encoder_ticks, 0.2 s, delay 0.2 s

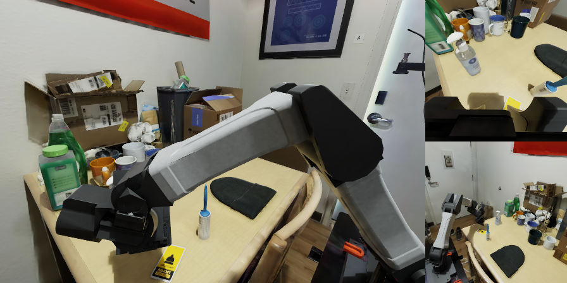R joints 43 132 101 -45 50 70, 418 247 68, 64 -46 -62, -56 -82 3, 51. Camera 107 409 425, 61 -72 -33, -75 -66 5
2537,3548,3199,1531,2618,2845,51

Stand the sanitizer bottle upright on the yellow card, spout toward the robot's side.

2496,3593,3278,1727,2614,2590,74
